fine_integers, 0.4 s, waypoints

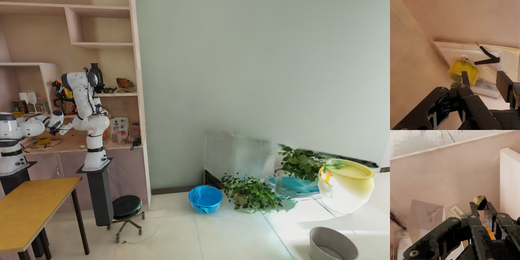R 382 -215 176, 25 8 -96, 15 98 12, 16. L 357 180 165, 55 48 -69, -83 35 -43, 39. Camera -1484 -930 711, 95 -12 -29, -12 -99 0
38158,-21533,17586,2390,28836,1516,1616,35722,18026,16524,-14425,18246,420,3934

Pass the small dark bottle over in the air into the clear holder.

42510,-25598,14800,2992,28338,-231,1,38279,22947,13105,-16550,15336,-617,3798
